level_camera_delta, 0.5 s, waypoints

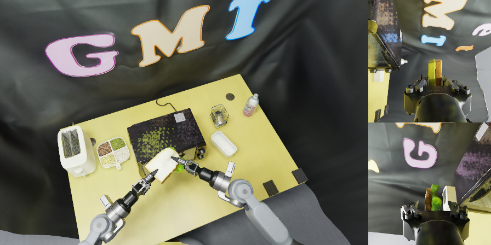R -22 983 345, -89 6 45, 13 98 12, 80. L -91 997 297, 69 -18 71, -13 -98 -12, 32. Camera 1338, 2 88 47, 100 -2 0

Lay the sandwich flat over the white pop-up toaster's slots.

R549497475500500500501 L500500500500500500468
